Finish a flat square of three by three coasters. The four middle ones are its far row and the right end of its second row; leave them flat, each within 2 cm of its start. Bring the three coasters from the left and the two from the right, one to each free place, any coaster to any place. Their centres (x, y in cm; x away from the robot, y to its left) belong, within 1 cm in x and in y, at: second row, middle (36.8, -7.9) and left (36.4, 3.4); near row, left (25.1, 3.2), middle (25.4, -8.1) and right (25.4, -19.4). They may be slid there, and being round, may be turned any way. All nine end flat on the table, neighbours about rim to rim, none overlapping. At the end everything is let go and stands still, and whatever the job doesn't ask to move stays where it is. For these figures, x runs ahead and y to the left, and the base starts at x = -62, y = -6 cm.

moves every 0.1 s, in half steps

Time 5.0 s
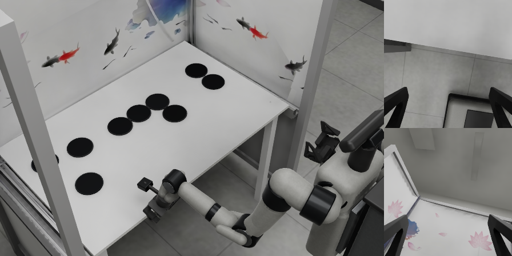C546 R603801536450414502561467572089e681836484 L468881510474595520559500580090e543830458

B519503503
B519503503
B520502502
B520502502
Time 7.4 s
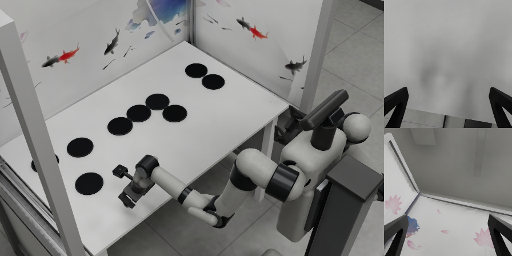C546 R579801555450414501559467574089e658836505 L444881525473595519557500582090e521830475

B519502502
B520502503
B520502503
B520502502
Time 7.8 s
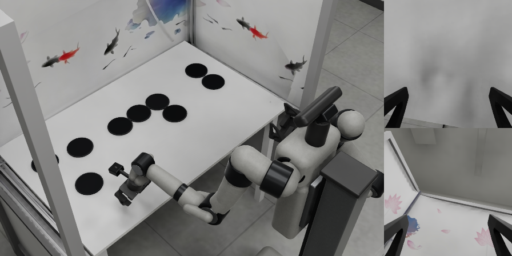C546 R575801558450414500558467574089e654836509 L441881528473595519557500582090e517830478

B520502502
B519502502
B519502502
B519502502
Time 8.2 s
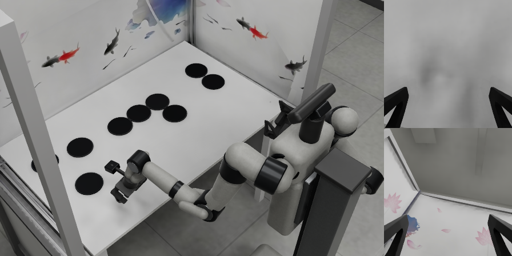C546 R571801562450414500558467574089e650836513 L437881530473595519556500583090e513830481

B519503502
B520503503
B520503503
B520502502
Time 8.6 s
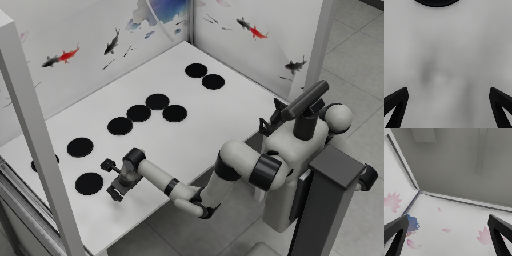C546 R567801565450414500557467575089e647836516 L433881533473595519556500583090e510830483

B519502502
B519502502
B519502502
B519502503
